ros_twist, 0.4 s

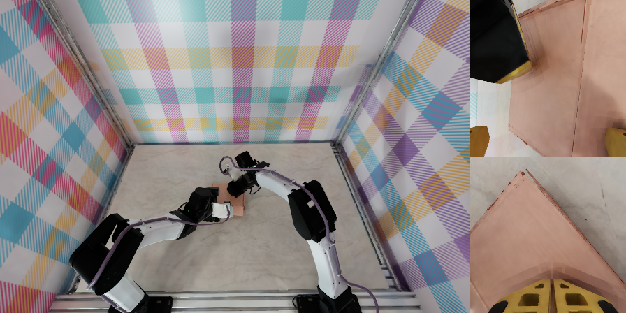R 419 10 54, 14 51 -85, 67 -68 -29, 0. L 360 66 73, 66 -41 -64, -70 -1 -71, 79. Camera -56 -8 860, 64 0 -77, -1 -100 -1

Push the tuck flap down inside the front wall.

right_twist: {linear: {x: -0.002, y: 0.000, z: -0.001}, angular: {x: -0.01, y: 0.00, z: -0.01}}
right_gripper: {position: 0.000}
left_twist: {linear: {x: 0.020, y: -0.005, z: 0.021}, angular: {x: -0.02, y: -0.06, z: 0.01}}
left_gripper: {position: 0.080}
